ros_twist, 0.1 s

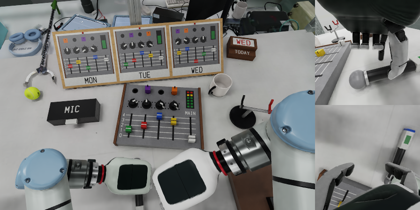R 147 -61 210, 0 0 -100, -25 97 0, 56, tips 30 97 209, 31 166 208, 11 102 144, -14 105 142, -31 108 141. L 202 74 45, 2 0 -100, 0 -100 0, 58, tips -32 88 215, -35 158 216, -14 98 148, 10 103 143, 26 109 141. Camera 157 -4 779, 46 -5 -89, -12 -99 0

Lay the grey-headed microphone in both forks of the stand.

right_twist: {linear: {x: 0.000, y: 0.000, z: 0.000}, angular: {x: 0.00, y: 0.00, z: 0.00}}
right_gripper: {position: 0.063}
right_thumb: {thumb_x: 0.000, thumb_y: 0.000, thumb_z: 0.000}
right_index: {index_x: 0.000, index_y: 0.000, index_z: 0.000}
right_middle: {middle_x: 0.000, middle_y: 0.000, middle_z: 0.000}
right_ring: {ring_x: 0.000, ring_y: 0.000, ring_z: 0.000}
right_little: {little_x: 0.000, little_y: 0.000, little_z: 0.000}
left_twist: {linear: {x: 0.000, y: 0.006, z: 0.040}, angular: {x: 0.02, y: 0.01, z: 0.00}}
left_gripper: {position: 0.065}
left_thumb: {thumb_x: 0.000, thumb_y: 0.000, thumb_z: 0.000}
left_index: {index_x: 0.000, index_y: 0.000, index_z: 0.000}
left_middle: {middle_x: 0.000, middle_y: 0.000, middle_z: 0.000}
left_ring: {ring_x: 0.000, ring_y: 0.000, ring_z: 0.000}
left_little: {little_x: 0.000, little_y: 0.000, little_z: 0.000}
